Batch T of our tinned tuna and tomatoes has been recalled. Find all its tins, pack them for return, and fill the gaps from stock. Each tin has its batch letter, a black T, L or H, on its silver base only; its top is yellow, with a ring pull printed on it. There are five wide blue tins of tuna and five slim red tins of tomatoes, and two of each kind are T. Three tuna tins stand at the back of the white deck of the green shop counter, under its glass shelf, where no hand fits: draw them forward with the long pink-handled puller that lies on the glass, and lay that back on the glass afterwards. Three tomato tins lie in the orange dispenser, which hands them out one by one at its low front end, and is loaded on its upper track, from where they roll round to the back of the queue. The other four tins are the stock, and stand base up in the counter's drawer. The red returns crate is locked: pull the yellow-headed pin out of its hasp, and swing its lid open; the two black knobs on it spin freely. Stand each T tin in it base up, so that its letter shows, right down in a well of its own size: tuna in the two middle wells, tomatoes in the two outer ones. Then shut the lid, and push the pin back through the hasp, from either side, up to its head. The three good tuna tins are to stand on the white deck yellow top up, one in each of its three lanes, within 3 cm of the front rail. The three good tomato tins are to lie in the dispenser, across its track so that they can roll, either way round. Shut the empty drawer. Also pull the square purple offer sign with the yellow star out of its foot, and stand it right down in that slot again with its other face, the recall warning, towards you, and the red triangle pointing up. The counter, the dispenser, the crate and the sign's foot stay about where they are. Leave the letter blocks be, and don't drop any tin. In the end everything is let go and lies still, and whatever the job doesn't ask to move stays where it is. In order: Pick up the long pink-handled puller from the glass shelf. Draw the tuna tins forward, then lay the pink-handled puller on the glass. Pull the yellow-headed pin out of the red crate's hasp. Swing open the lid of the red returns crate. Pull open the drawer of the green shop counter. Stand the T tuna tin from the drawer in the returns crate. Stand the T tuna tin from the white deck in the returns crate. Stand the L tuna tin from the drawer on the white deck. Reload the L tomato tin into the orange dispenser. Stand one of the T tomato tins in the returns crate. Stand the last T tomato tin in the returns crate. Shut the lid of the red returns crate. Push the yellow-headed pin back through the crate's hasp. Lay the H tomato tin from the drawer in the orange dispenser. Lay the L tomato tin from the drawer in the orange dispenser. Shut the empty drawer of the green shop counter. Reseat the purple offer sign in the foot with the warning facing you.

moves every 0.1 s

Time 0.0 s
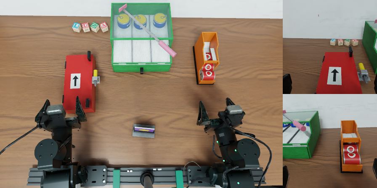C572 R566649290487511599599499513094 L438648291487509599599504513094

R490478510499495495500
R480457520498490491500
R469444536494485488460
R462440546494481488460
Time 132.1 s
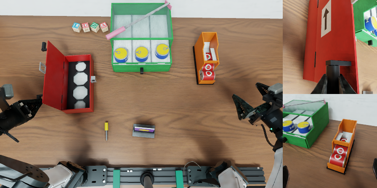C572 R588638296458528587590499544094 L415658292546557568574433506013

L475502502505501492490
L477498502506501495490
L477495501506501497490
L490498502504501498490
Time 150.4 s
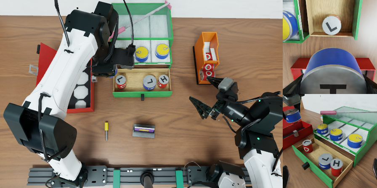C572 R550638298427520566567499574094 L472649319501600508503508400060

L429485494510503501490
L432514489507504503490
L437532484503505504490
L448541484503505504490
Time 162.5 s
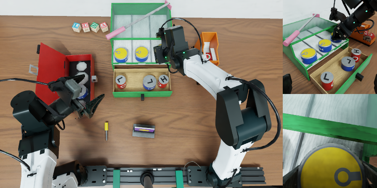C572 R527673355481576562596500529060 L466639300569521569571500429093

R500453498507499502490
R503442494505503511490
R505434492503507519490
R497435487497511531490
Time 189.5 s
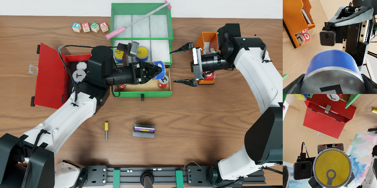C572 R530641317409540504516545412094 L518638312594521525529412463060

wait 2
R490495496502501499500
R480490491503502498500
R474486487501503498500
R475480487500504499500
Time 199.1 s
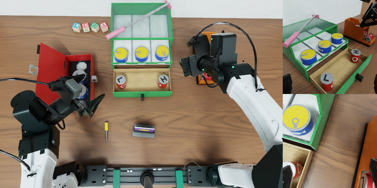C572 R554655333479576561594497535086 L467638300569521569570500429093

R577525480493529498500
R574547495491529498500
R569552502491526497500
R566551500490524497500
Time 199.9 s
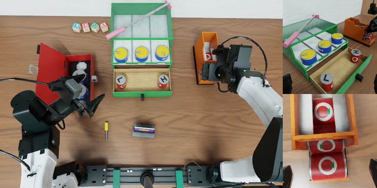C572 R580673332501583555600497502086 L467638300569521569570500429093

R497501497
R499501497
R499501497
R499501497
R499501497
R499500498
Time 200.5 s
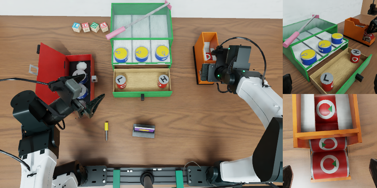C572 R579673332501584555600498502086 L467638300569521569570500429093

hold
R500498500
R500498500
R501498500
R501497500
R500510500498500500486
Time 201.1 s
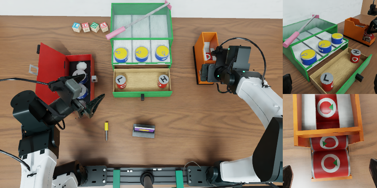C572 R579674331500584554600498503083 L467638300569521569570500429093

R500522501496500501486
R501531501494500501494
R501538498492500501500
R501533498493500501500
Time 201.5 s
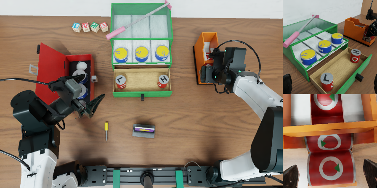C572 R579681332499586551600499503073 L467638300569521569570500429094

R501527499494500500500
R501519499496500500500
R501512500
R501507500
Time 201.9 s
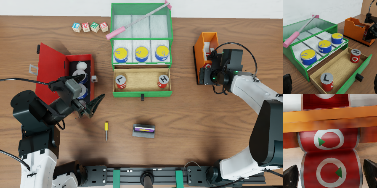C572 R579685331499587549600500503073 L467638300569521569570500429094

R501507500
R501507500
R501507500
R501506500
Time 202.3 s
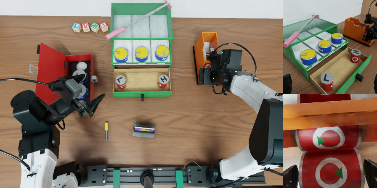C572 R579686331499588547600500503073 L466638300569521569570500429094

R501503500
hold
hold
hold
R501500501500500500460
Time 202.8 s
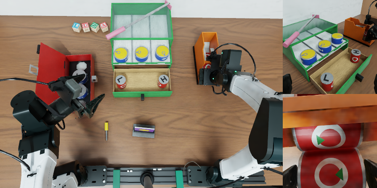C572 R579687331499588547600500503063 L466638300569521569570500429094

R501500501500500500460
R500500501500500500460
R500500501500500500460
R500500501500500500460
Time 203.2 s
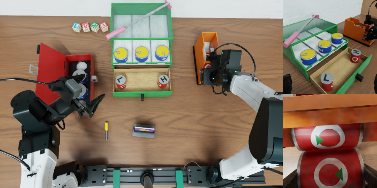C572 R579687331499588547600500503054 L466638300569521569570500429094

hold
R499479500504500499490
R499458500508500499490
R499436499513500499490
R499418499518500499490
R498398500518500498490
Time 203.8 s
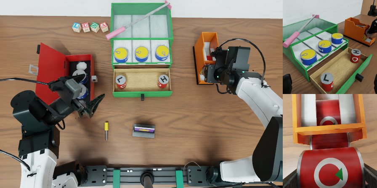C572 R578672330499584554600499503054 L466638300569521569570500429094

R498386497515500498490
R503421525502501497490
R507460553492502497490
R508496561488502497490
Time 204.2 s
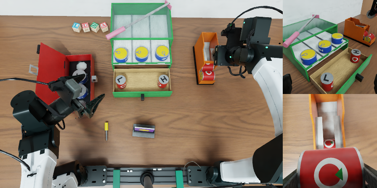C572 R579653338500587549600499502054 L466638300569521569570500429094

R508516552488502496490
R501509529495500498490
R495500516502499501490
R494493505503499501490
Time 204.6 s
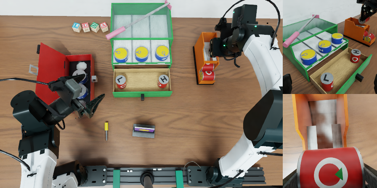C572 R580661347501592538600498502054 L466638300569521569570500429094

R494491504503499501490
R495492502
R495492502
R496492502
R496492502
R496492502
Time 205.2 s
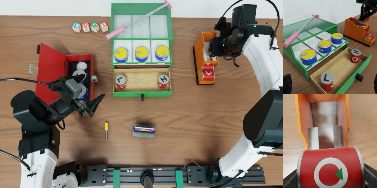C572 R580661347500592539600498502054 L466638300569521569570500429094

R497492502
R499493502
R500493502
R500493502
R500493502
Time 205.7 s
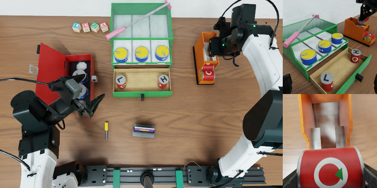C572 R579661347500592539600499503054 L466638300569521569570500429094

R500494501
R500495500
R500496500
R500496500
R500496500
R500496500
R500496500
R500496500
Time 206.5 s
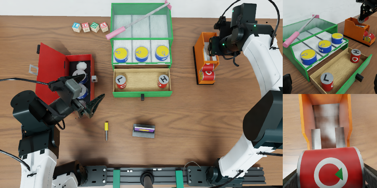C572 R579660348500592540600499503054 L466638300569521569570500429094

R500497500
hold
hold
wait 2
R500508500501500500490
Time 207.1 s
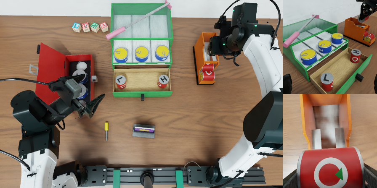C572 R579659348500591541600499503054 L466638300569521569570500429094

R500516501502500500490
R500523498
R500532491496500501490
R500532490494500501490
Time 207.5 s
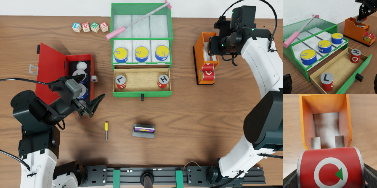C572 R579661350500589546600498503054 L466638300569521569570500429094

R500531491493500501490
R500527492493500501490
R500526492494500501490
R500526492494500501490
R500526492493500501490
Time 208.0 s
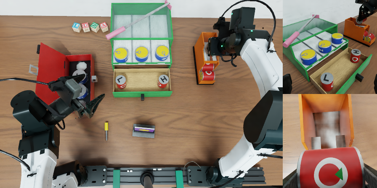C572 R579662350500589546600499503054 L466638300569521569570500429094

R501526491493500501490
R501525492493500501490
R501524492494500500490
R501519495495500500490
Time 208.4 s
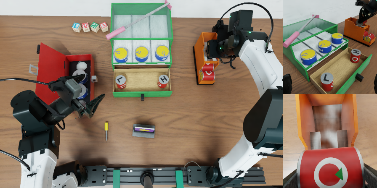C572 R579666348499590543600500503054 L466638300569521569570500429094

R501513497497500500490
R501506499
hold
hold
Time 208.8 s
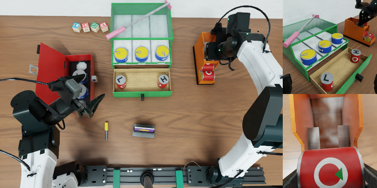C572 R579668348499591541600500503054 L466638300569521569570500429094

hold
R500500501500500500514
R500500500500500500509
R501500500500500500508
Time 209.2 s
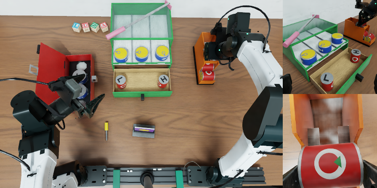C572 R579668348499591541600500503064 L466638300569521569570500429094

hold
R499479500504500499500
R499458499509500499500
R499455484512500499524
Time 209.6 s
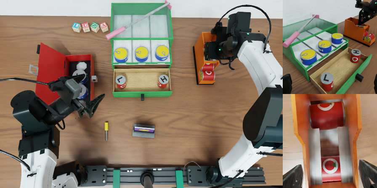C572 R579666347499590543600499503069 L466638300569521569570500429094

R499455469514500499524
R504478457514501499511
R509501453512503499500
R511535463504503500500
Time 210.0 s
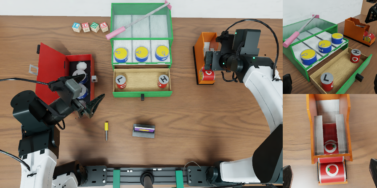C572 R578661336500582558600498502087 L466638300569521569570500429094

R513555476497503501500
R503541488496501501500
R493524492496498501500
R493507497
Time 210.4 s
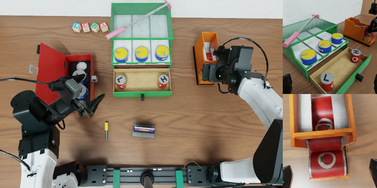C572 R580673331501583556600499501087 L466638300569521569570500429094

R496501500
R496502499
R497502498
R497502498
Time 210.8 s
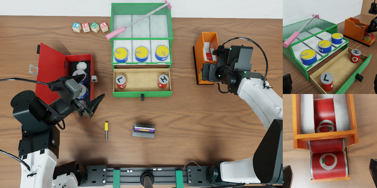C572 R579673331500583556600499502087 L466638300569521569570500429094

R498502498
hold
hold
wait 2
R500513500497500500486
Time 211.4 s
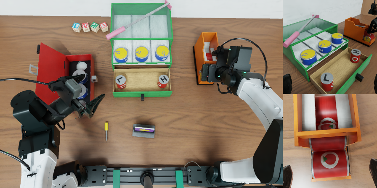C572 R579673331500583556600499502083 L466638300569521569570500429094

R500525500494500500486
R500533500492500500493
R501532500493500500500
R501523502496500500500
